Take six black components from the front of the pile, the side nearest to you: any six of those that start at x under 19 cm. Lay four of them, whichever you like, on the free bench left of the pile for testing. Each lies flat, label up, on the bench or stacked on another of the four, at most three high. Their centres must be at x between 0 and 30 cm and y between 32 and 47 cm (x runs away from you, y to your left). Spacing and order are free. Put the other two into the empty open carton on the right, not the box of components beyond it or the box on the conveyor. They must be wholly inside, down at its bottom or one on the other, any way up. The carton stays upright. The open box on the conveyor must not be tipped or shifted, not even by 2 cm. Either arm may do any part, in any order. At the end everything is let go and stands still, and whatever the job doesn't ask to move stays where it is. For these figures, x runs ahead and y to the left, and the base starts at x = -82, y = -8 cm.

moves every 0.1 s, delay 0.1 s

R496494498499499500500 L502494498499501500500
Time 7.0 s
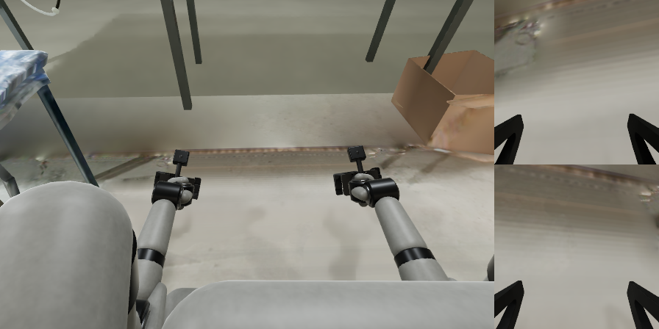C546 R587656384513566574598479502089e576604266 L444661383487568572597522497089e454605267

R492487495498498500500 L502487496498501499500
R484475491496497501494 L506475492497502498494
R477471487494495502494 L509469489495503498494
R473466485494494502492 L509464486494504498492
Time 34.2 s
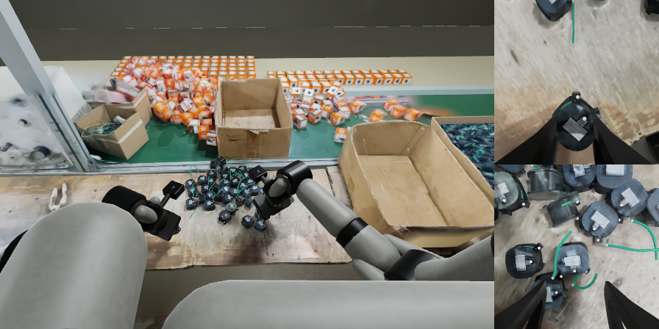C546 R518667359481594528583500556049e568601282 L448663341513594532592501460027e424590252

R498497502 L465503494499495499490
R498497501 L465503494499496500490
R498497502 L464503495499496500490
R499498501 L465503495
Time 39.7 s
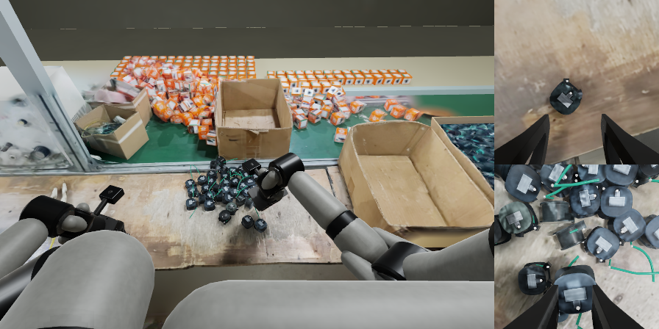C546 R513664364479593530582500557026e564600285 L413663336511594533595500468044e416578246

R503502498
R502501498
R502501498
R501501498
R501500499
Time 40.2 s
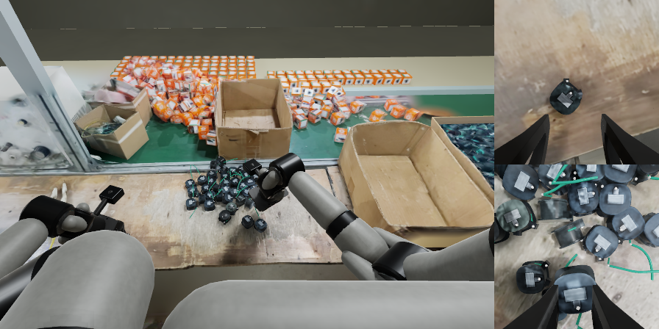C546 R514664363480593529583500556026e565600284 L413663336511594533595500468044e416578246

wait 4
R505496500 L504498501
R510492501 L508498502
R520485502 L516498504
R527478505 L522496508
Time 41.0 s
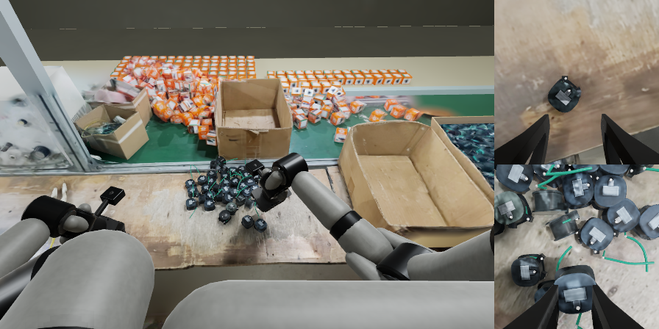C546 R517663363481594528583500556026e567600284 L414663336510594532595501469044e416579246

R523482505 L518497508
R523482504 L516497508
R524480502 L517496507501501500500
R530476503 L521496508
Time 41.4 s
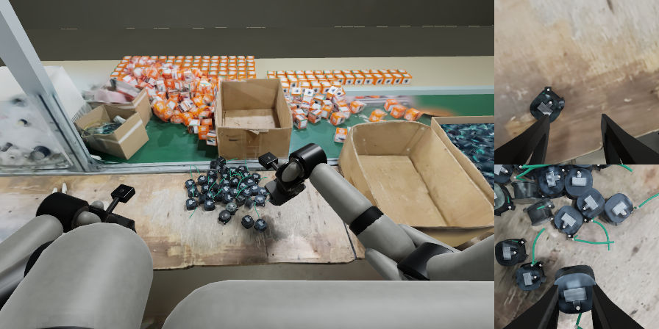C546 R527656363480594528583500556026e576598284 L422663338510594532595500468044e417581248

R533475506e530483503 L520496509
R531476504e530481503 L518496509501501500500
R533476506 L518495509
R533474506 L521495510501502500500
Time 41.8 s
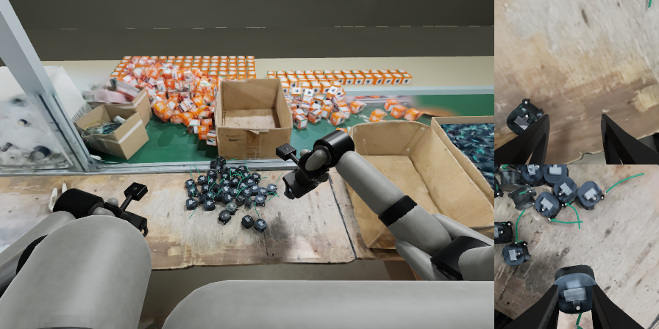C546 R540647365481594529583500556026e586593284 L429663339511594531595500467044e419583250

R530475503 L525495511
R520483502 L518495510
R520484503 L518495510502502500500
R523483502e523477501 L521495510502502501500
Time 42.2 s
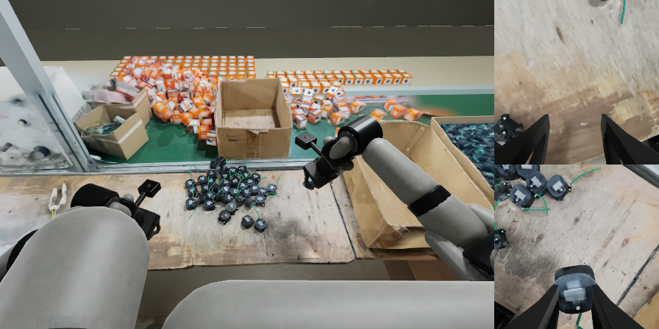C546 R550640365481594529583500556026e595587283 L436662341512594531594500466044e421586252

R531479503500501501490e526474499 L529495511502503500500
R537478508502503499490 L529494512
R536482506501504499490 L527494513501502500500
R530485503500504501490 L528494513501502500500
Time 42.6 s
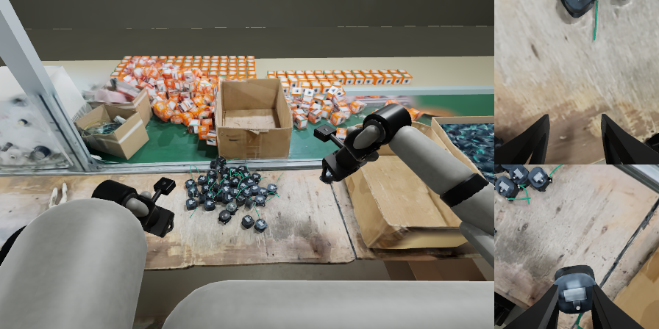C546 R563634366482594529585500553026e603580282 L448662344513594530593499463044e425589255

R532486503501505501490 L527494513502502500500
R533488503501506500490e517481494 L526495512502502501500
R533493500500506500490e516481494 L527496511
R537494503500508499490 L527496512501502500500
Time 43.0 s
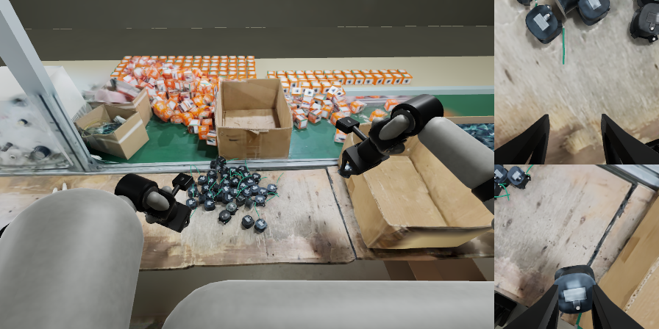C546 R575630366483594530589501546026e608576279 L459661347514594530591500459044e429593260

R538494504501508500490 L525496512
R535497502500508501490 L526496512
R535502500499508501490 L527496512501501500500
R535502501499508501490e509485496 L528497511
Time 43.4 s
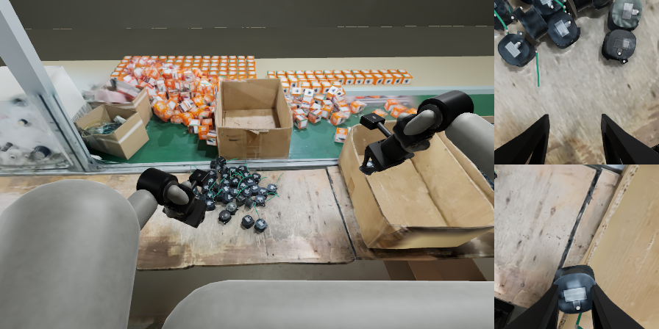C546 R591628368488594533594500535026e612572277 L470661350515594530591499457044e435596264

R534503502500508501490e509484496 L526498512
R537502503501508499490 L526500513
R534506504501507499490 L525504513
R532511504501507500490 L524507513
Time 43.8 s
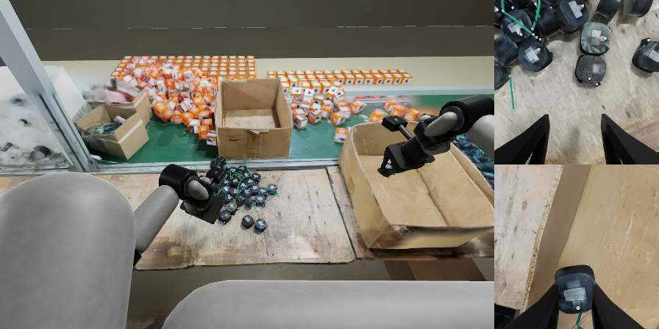C546 R604630368491594534597500525026e615568276 L480662353515594529590499457044e442599269

R528520503500506500490 L516510512
R524525503500505500490 L511511512
R517530503500504501490 L503506509
R507532503500502502490 L503500505
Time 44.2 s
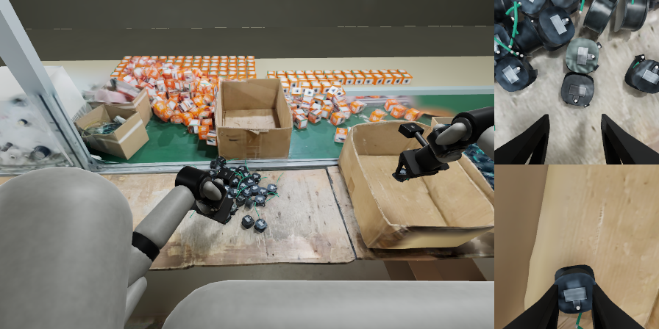C546 R617640369495594534599499516026e614570276 L483667355513595529591500458044e446600272

R502534503 L503497504e505504498
R500535503501500501490 L503497504e506504497
R497535503 L504497502
R496536502 L502497502
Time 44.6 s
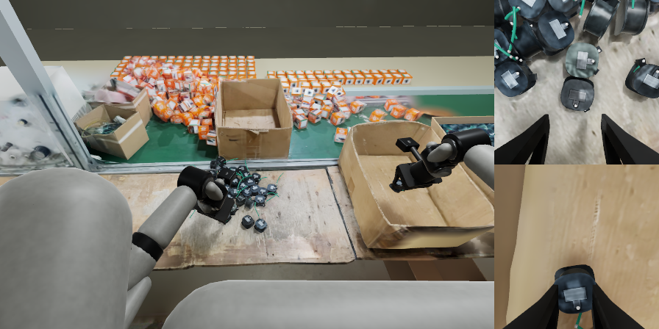C546 R619653370495594535599499515026e610574278 L484667356514594530590500457044e448601272

R496537501 L501497502
R495536502 L500498502
R495529503
R493520505
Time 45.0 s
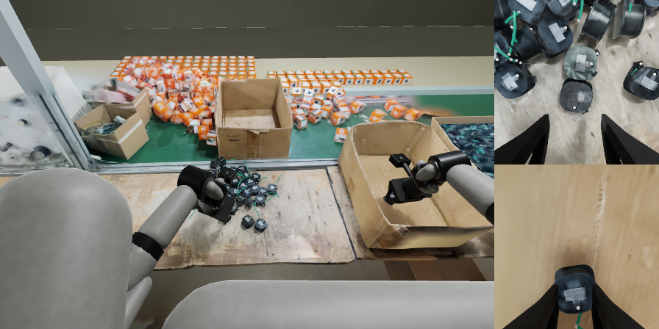C546 R620668368495594533599500514026e605579281 L484667356514594530590500457044e448601272

R494510506
R495506506
R496502505501499500520
R496500504501499500520
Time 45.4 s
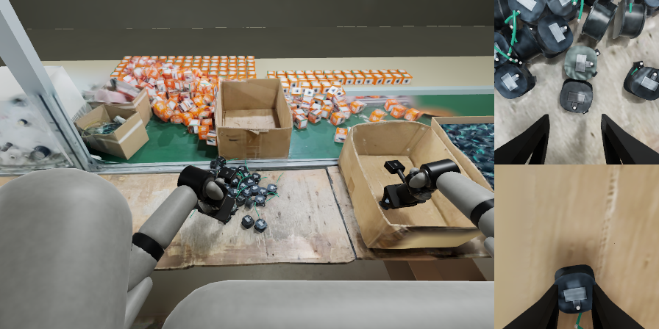C546 R619673369495594533599500515027e602580284 L484667356514594530590500457044e448601272

R497498504501499500517
R497497504
R497491502
R498486500
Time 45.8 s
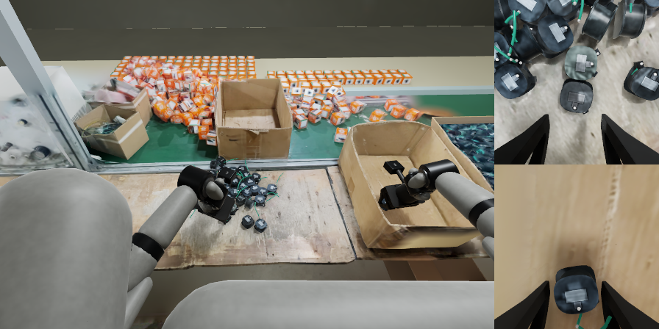C546 R618672369495594534599500515044e602580283 L484667357514594530590500457044e448601272

R500475495
R503469489
R503478490
R502478492
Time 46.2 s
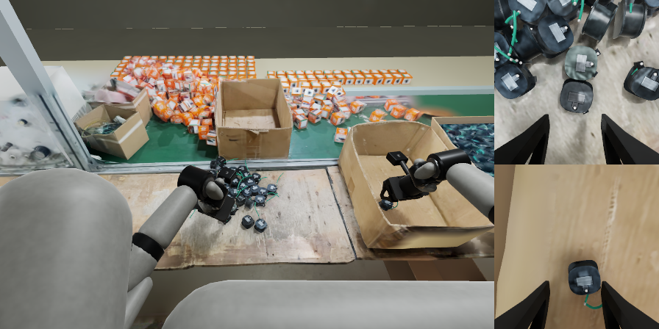C546 R617662369494593535599500516044e608578279 L484667357514594530590500457044e448601272

R499472492500499500500
R497465495
R500463497503495500500
R499464496504492500500
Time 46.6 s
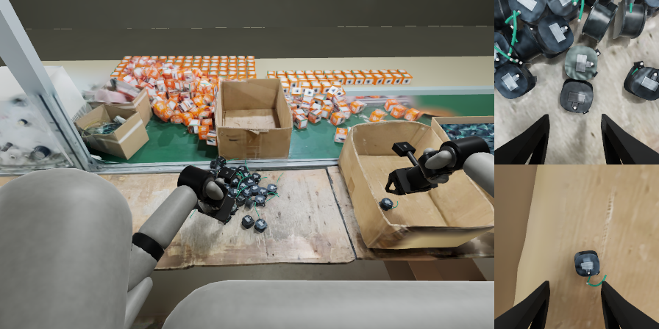C546 R616648368493593537598500519044e614573274 L484667357514594530590500457044e448601272

R499480495502494501500
R499482496502495501500
R496480497502494501500
R495477497503493501500
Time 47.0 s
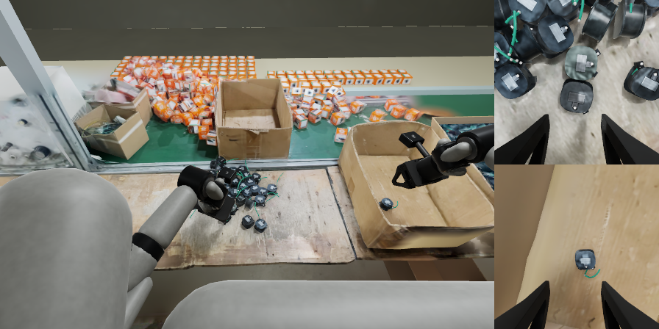C546 R614640366488591539596500528044e618567270 L484667357514594530590500457044e448601272

R500485500502497501500
R499490498501498501500
R497491497
R497490497
